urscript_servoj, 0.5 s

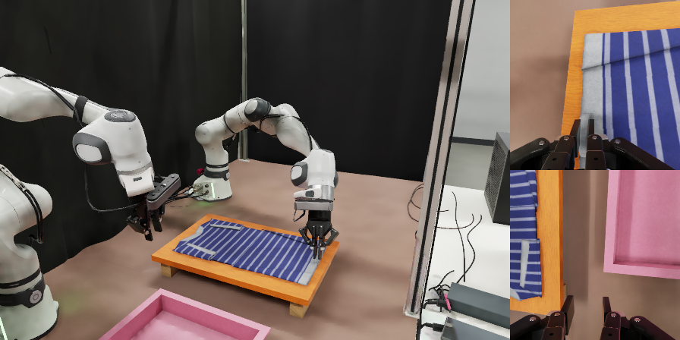R joints 4 -43 27 -158 33 120 8, 283 -304 257, 0 21 -98, -1 -98 -21, 35. L joints -5 61 -42 -75 21 147 52, 672 14 107, 13 -50 -86, -99 -3 -14, 11. Camera 948 -1052 768, -40 86 -32, 91 42 0
servoj([0.0740, -0.7466, 0.4647, -2.7553, 0.5734, 2.0937, 0.1369]) # right
rq_move(155) # right
servoj([-0.0951, 1.0648, -0.7272, -1.3020, 0.3694, 2.5705, 0.9116]) # left
rq_move(223) # left

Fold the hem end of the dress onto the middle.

rq_move(157) # right
servoj([0.0030, 0.8265, -0.8125, -1.5355, 0.3617, 2.5990, 0.8339]) # left
rq_move(255) # left
